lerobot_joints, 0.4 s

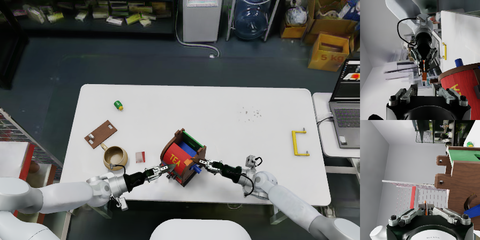R joints -20 39 -49 81 121 -28 -51, 458 -29 215, 27 95 14, 12 11 -99, 4. L joints 155 35 -67 -101 32 2 -52, 428 46 220, 39 -92 -5, 12 11 -99, 29. Camera 48 -13 1338, 46 3 -89, 3 -100 -2
{"right_j1.pos": -20.3, "right_j2.pos": 38.8, "right_j3.pos": -49.0, "right_j4.pos": 80.5, "right_j5.pos": 121.2, "right_j6.pos": -28.3, "right_j7.pos": -51.0, "right_grip.pos": 4, "left_j1.pos": 154.9, "left_j2.pos": 35.3, "left_j3.pos": -66.6, "left_j4.pos": -100.5, "left_j5.pos": 32.5, "left_j6.pos": 2.1, "left_j7.pos": -52.3, "left_grip.pos": 33}

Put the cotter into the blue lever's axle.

{"right_j1.pos": -20.3, "right_j2.pos": 38.8, "right_j3.pos": -49.0, "right_j4.pos": 80.5, "right_j5.pos": 121.2, "right_j6.pos": -28.2, "right_j7.pos": -51.0, "right_grip.pos": 0, "left_j1.pos": 154.7, "left_j2.pos": 40.4, "left_j3.pos": -66.0, "left_j4.pos": -100.1, "left_j5.pos": 28.6, "left_j6.pos": 4.6, "left_j7.pos": -52.1, "left_grip.pos": 33}
